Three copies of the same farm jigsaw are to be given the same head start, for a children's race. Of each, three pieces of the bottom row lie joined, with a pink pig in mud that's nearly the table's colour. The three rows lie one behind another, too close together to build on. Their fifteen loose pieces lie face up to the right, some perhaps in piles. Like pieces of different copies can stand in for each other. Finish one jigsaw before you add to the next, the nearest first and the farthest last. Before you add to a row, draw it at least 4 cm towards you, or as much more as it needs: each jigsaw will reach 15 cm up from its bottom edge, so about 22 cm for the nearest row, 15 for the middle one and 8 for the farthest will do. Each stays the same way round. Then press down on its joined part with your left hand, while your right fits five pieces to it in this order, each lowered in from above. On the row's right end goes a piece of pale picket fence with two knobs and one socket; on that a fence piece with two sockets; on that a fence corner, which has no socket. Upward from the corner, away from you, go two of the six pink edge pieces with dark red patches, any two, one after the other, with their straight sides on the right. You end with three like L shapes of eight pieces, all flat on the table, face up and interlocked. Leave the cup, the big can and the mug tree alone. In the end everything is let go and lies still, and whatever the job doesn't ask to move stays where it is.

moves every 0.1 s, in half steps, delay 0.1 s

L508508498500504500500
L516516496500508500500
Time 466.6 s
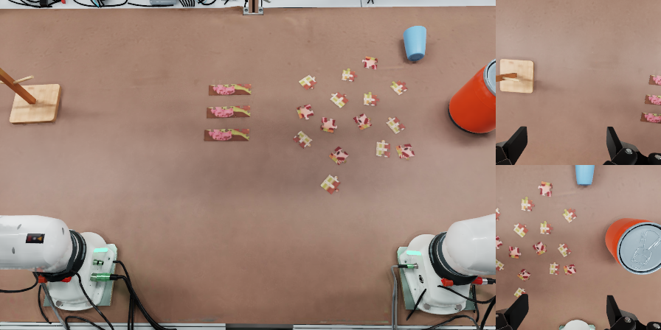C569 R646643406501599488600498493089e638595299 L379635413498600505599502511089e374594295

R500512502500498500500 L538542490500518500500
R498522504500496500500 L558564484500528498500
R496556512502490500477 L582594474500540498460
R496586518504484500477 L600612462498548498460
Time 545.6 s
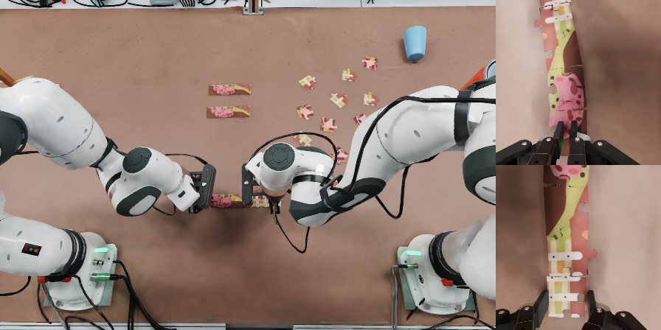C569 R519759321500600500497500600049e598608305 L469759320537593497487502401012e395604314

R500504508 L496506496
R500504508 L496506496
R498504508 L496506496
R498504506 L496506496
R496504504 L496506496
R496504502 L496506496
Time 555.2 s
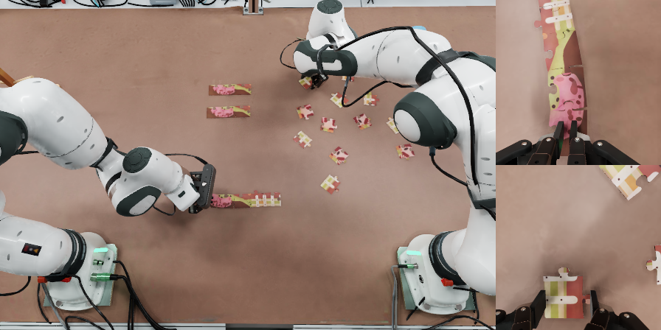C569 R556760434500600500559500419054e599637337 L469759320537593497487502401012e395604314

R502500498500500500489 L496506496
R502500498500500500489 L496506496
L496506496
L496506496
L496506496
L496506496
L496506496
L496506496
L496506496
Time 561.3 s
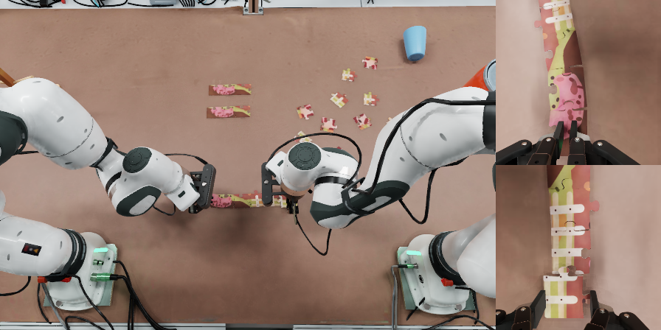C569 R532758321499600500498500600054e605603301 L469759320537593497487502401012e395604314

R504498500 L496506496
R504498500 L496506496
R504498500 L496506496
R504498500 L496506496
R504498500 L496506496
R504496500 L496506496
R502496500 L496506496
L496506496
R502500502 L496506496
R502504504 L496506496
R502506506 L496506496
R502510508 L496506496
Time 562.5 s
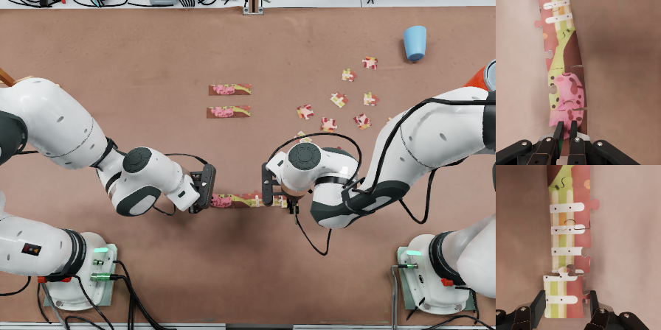C569 R533758321500600500498500600054e605603301 L469759320537593497487502401012e395604314

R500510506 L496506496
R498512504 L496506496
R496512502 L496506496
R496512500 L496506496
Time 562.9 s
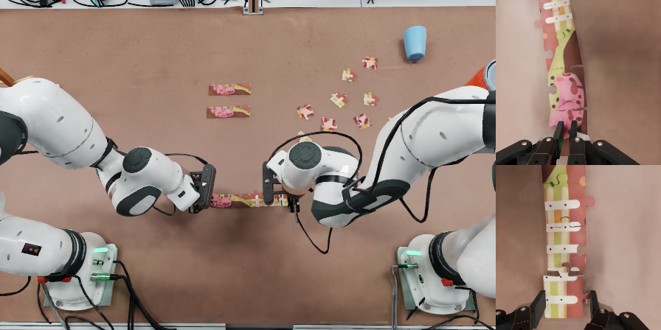C569 R534758322500600501498499600054e605603301 L469759320537593497487502401012e395604314

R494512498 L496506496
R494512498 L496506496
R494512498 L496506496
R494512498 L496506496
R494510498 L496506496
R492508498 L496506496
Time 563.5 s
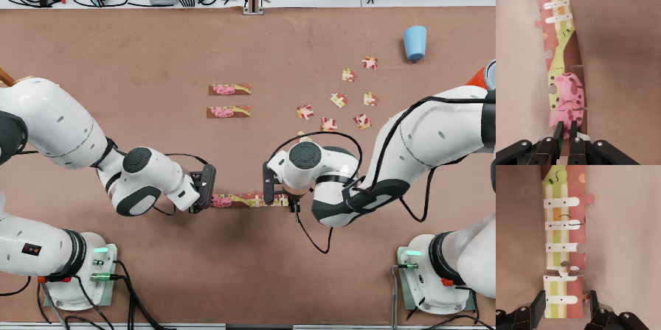C569 R534759322501600501498499600054e604603302 L469759320537593497487502401012e395604314

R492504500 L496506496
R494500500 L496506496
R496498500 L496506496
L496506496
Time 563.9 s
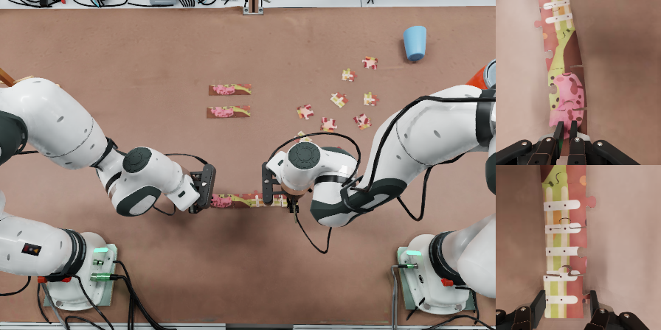C569 R533760322500600500498500600054e604604302 L469759320537593497487502401012e395604314

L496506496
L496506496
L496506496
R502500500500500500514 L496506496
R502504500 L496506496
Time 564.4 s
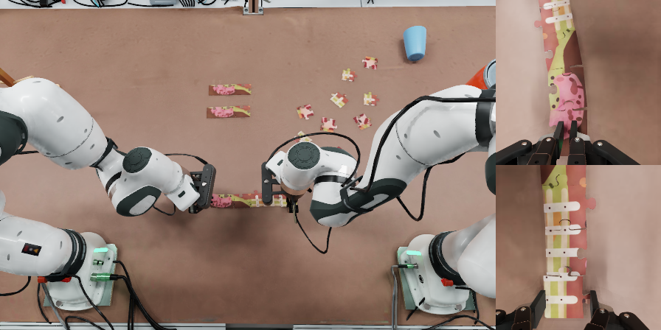C569 R533760322500600500498500600054e604604302 L469759320537593497487502401012e395604314

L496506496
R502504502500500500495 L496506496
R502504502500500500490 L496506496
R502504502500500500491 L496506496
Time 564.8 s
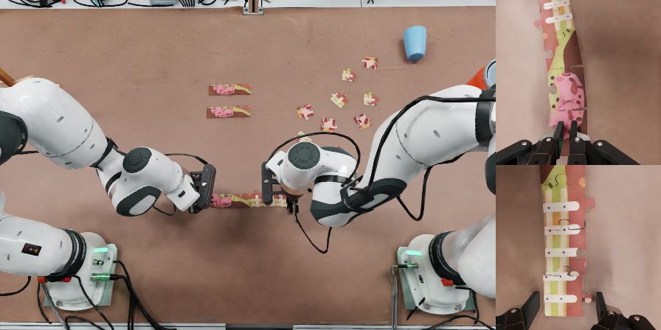C569 R533760322500600500498500600063e604604303 L469759320537593497487502401012e395604314

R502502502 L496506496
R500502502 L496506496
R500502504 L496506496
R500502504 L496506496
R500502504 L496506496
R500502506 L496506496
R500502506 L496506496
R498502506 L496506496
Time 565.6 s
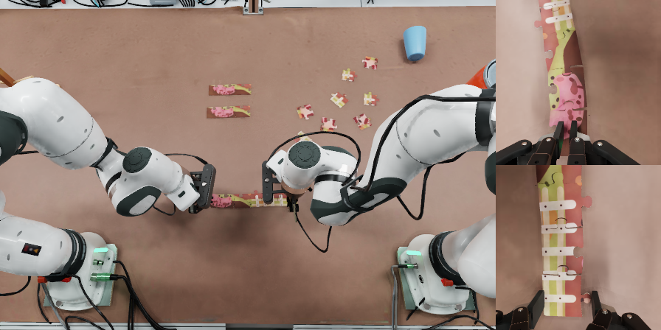C569 R533760323500600500498500600058e604604303 L469759320537593497487502401012e395604314

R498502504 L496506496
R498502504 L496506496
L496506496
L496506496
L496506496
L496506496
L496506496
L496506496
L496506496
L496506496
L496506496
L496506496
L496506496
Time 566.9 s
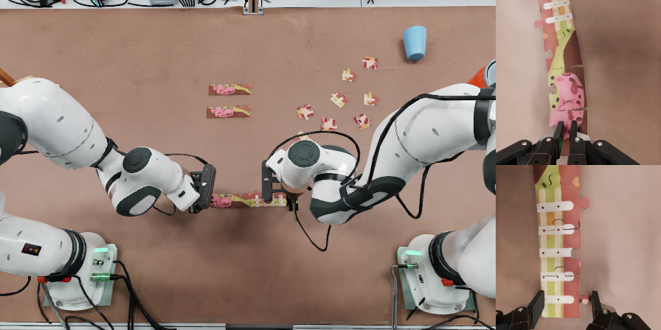C569 R533760324500600500498500600058e603605303 L469759320537593497487502401012e395604314

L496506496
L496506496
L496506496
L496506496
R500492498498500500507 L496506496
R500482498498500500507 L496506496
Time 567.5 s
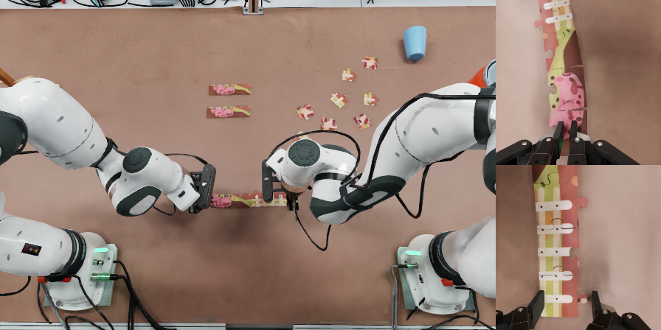C569 R533760324500600500498500600058e604605303 L469759320537593497487502401012e395604314

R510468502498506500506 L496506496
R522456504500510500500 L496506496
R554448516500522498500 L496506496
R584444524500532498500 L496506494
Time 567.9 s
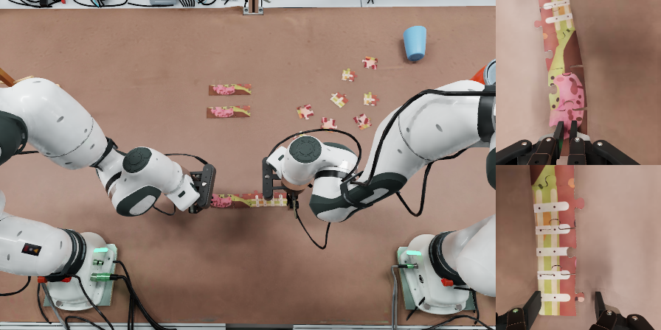C569 R533758325499600499500501600065e605604304 L469759320537593497487502401012e395604314

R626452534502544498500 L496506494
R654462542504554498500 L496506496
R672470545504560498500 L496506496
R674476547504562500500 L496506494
